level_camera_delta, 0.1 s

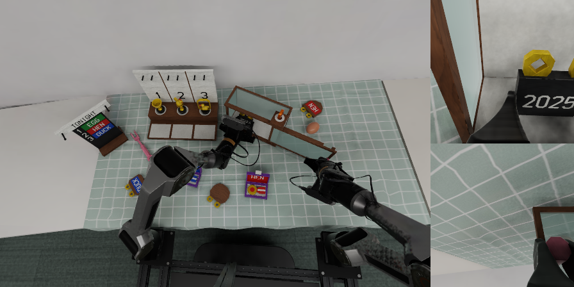R 299 763 238, 28 82 50, -87 0 49, 20. L 42 813 442, 46 35 82, 88 -3 -48, 58. Camera 850, -9 91 40, 100 9 0

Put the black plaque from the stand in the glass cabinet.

R500500500500500500480 L498502500500501500459
